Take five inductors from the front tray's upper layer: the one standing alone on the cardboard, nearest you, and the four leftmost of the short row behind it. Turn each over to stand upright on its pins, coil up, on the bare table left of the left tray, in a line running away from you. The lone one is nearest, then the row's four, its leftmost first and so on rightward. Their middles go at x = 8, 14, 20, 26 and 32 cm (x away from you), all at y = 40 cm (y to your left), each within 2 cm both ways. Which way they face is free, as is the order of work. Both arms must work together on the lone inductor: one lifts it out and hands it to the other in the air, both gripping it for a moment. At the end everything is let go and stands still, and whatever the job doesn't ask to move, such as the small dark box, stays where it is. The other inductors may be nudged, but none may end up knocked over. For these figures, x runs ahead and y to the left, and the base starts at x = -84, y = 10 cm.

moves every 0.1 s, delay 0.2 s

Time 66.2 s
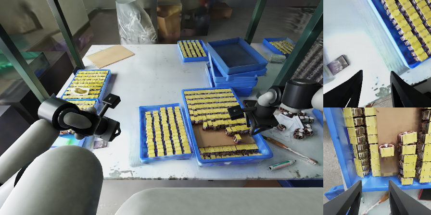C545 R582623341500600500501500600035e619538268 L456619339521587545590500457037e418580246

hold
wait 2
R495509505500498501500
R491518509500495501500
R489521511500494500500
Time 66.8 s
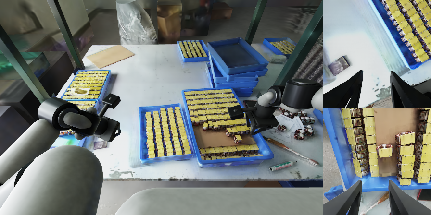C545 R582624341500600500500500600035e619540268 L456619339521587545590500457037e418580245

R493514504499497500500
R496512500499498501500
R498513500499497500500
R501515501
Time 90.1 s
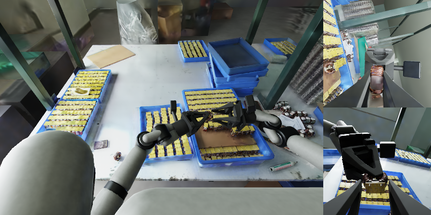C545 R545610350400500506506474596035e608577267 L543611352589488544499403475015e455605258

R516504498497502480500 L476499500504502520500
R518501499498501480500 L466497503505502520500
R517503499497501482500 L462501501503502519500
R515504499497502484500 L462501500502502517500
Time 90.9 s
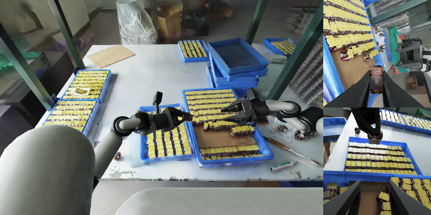C545 R556612350409539509501480598035e618559265 L521614351588525540539413469015e439596260

R512504501498501487500 L467501500503501513500
R511505500498501486500 L466503497502502514500
R511505500498501488500 L467503498502502514500
R511504501499501487500 L467503498502502514500
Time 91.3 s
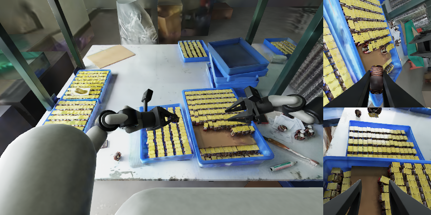C545 R561614351417556509500483599035e619553265 L507616351582541539554423466015e431590259

R512507501498501486500 L465505498502502515500
R510505501498501488500 L467506499502501514500
R510506502498501487500 L468506498503501514500
R510508501498501486500 L467507497503502515500
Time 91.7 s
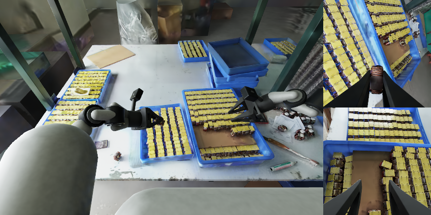C545 R565616352428568509499486599035e620549266 L494619351574555539567435464015e424584258

R508506501499500488500 L468508497502502514500
R508507501499500488500 L470511495501502513500
R508509501498501486500 L469512495502502514500
R505508500498500488500 L471511496502502513500
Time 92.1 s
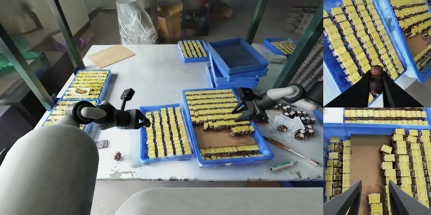C545 R570619353441581509499488599035e620546267 L482622350563566540577451460015e419577257

R503507501498500488500 L472513496502502513500
R506510501498501487500 L471516497502502514500
R503509501498500488500 L473515497502502513500
R502509501498500488500 L476518498502502512500
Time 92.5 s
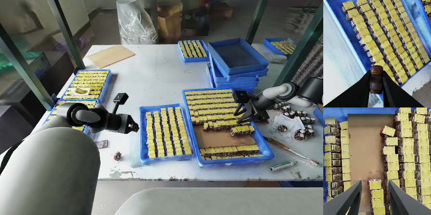C545 R573623354457590507499492600035e619546269 L469629349549577541585468458015e416573256

R502510501498500487500 L475523497502502513500
R501509501498500489500 L480523496501502512500
R500509501498500489500 L482526497501501512500
R502510501499501487500 L485527499502501513500
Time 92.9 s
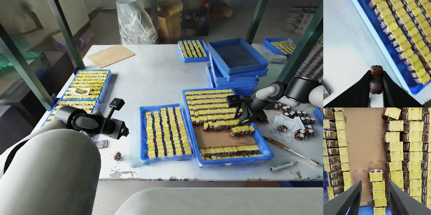C545 R575628354472596504499496600035e617548272 L459637349535583543588486455015e415571255

R501510501499501488500 L486526499502501512500
R500505500499500493500 L493512502502501507500
R500504501499500493500 L495509504
R504507501499501491500 L497510504
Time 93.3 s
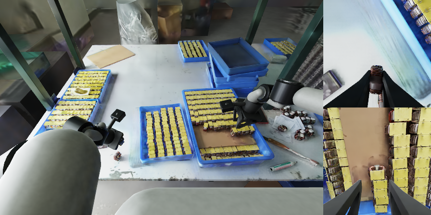C545 R574631354486599502499498600035e614550275 L454648346524588542588499453015e416573255

R503509500498501491500 L498514501
R500507500499500493500 L501511499
R502504501500500494500 L501508500
R502505500500500497500 L501506500
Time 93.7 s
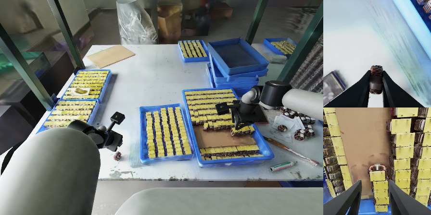C545 R575634355497600500500500600035e612552278 L452652348522587543588501453015e417575255

R502507500 L503507499
R503508500 L503506500
R502508500 L502506500
R502507500 L502505500
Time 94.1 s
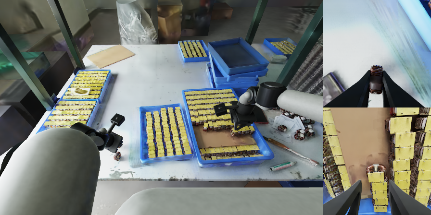C545 R576635355499600500501500600035e611553279 L452654348522587543589501453015e418576255

R501505499 L502502500
R502503499 L503500500
R501502500 L503500500
R501502500 L503500500
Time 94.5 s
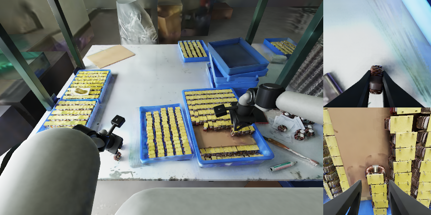C545 R576637355499600500501500600035e611554279 L451656348522587543589501454015e418577255

R502501500 L502500500
R502502500
R501502499
R501501499
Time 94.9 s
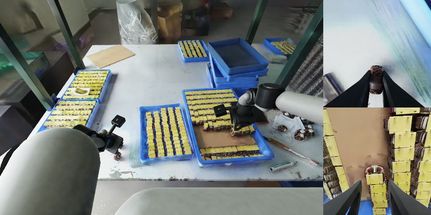C545 R576637356499600501501499600035e611554279 L452656348523587544588501453015e418577255

hold
hold
hold
R501502500499496499500 L500499499500500500523
R502504499499491499500 L501499499500500500523
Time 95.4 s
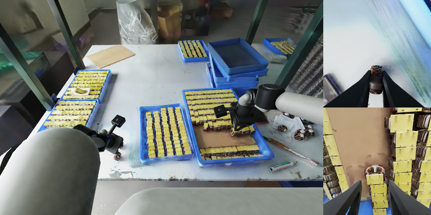C545 R576637355499600501500499600035e611554279 L452656348523587544588500453015e418577255

R502505499500494500500 L500498500500500500516
R501505500 L500498501
R502506500
R502507500
